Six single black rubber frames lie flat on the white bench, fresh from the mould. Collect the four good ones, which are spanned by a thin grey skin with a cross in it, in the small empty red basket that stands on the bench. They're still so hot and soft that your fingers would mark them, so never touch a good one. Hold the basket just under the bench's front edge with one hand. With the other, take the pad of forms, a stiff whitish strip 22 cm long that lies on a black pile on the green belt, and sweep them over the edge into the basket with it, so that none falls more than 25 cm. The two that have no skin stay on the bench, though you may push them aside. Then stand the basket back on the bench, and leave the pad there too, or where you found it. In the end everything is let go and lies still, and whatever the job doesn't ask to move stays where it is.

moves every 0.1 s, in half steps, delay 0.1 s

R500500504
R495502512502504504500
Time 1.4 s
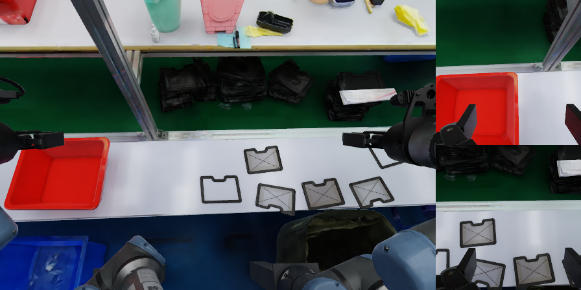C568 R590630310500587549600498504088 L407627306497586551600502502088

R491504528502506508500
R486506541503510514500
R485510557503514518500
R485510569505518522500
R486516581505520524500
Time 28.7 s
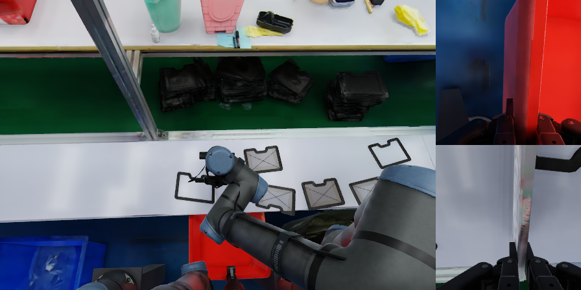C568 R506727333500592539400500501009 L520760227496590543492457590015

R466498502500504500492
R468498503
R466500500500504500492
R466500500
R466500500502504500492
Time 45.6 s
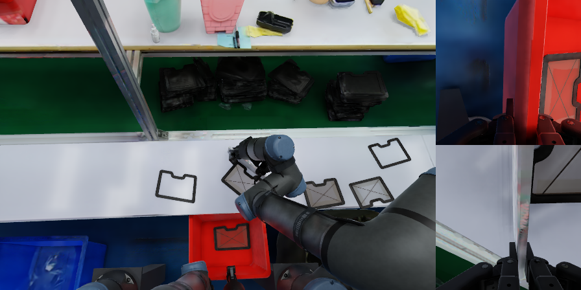C568 R521726336466589530434500425009 L520760227496590543492457590015

R487500479
R481498471500504500492
R483498471500506500492
R483498471500506500492
R483500471502506500492
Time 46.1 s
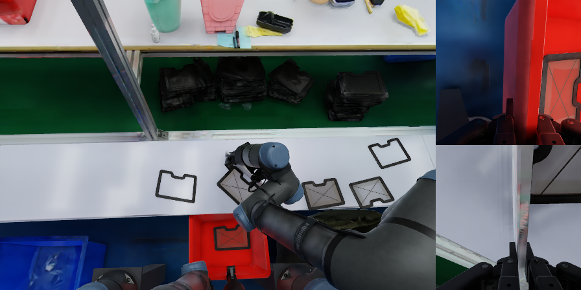C568 R518726331467589531431500428009 L520760227496590543492457590015

R483500471
R487498475500504500492
R485498475
R483498475
R481500471
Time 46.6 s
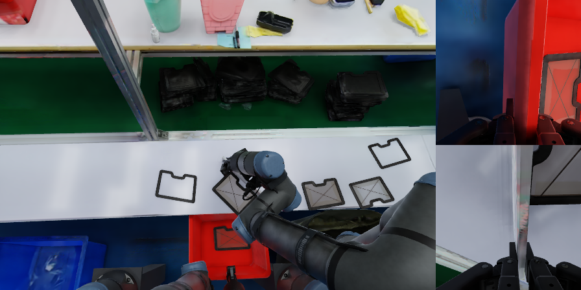C568 R515726325468589532429500430009 L520760227496590543492457590015

R481498473
R481500473
R481498473502498502492
R481498473
R487498481
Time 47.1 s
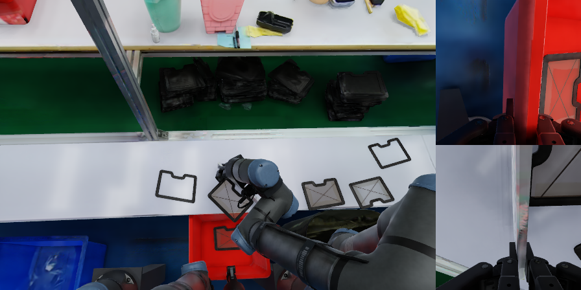C568 R511727320468589532429500430009 L520760227496590543492457590015

R485500483500494500492
R483500481500488500492
R477500475500484500492
R477498475500484500492
R477498475500484500492
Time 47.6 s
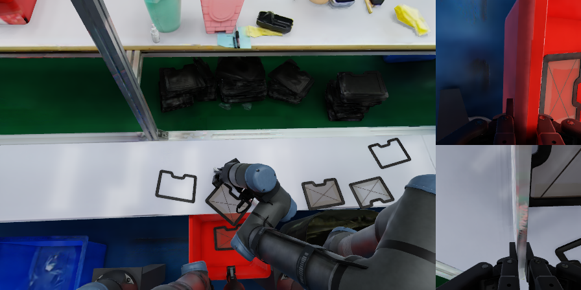C568 R507727315466589530434500425009 L520760227496590543492457590015

R485498481500488500492
R487500481500488500492
R485500479500486500492
R479500473500482500492
R477500473502484502492
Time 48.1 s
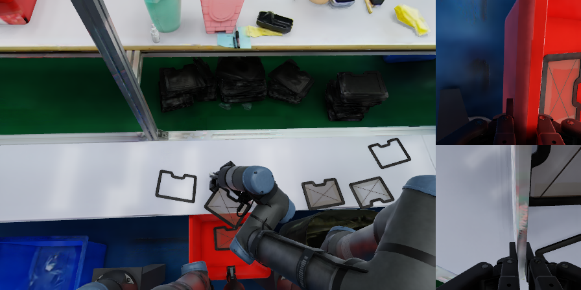C568 R503726310463589526442500418009 L520760227496590543492457590015

R477500473502484502492
R487500481500490500492
R489500481500490500492
R487500477500492500492
R481498471500490500492
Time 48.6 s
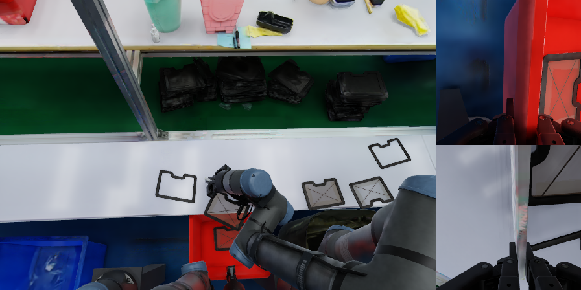C568 R499727305460589522451500413009 L520760227496590543492457590015

R483500471500492500492
R485500473500492500492
R485500473500492500492
R487500475500492500492
R489500477500492500492
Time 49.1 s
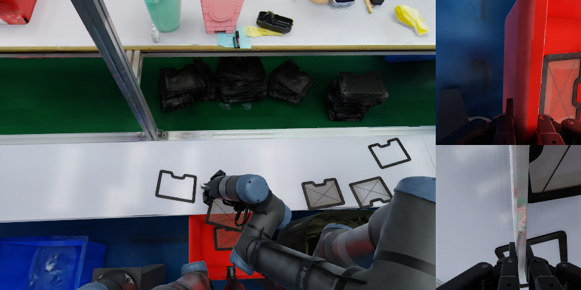C568 R495726299458589520458500409009 L520760227496590543492457590015

R489500481500494500492
R493500486
R496470492
R500440498
R500446500
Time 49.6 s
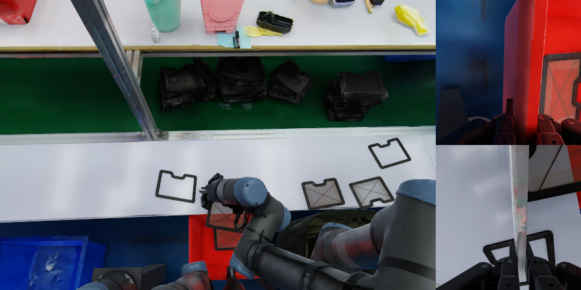C568 R493726296458589518461500408009 L520760227496590543492457590015

R500476500
hold
hold
R500506504502492504492
R502510508502484506492
R504512508502480506492
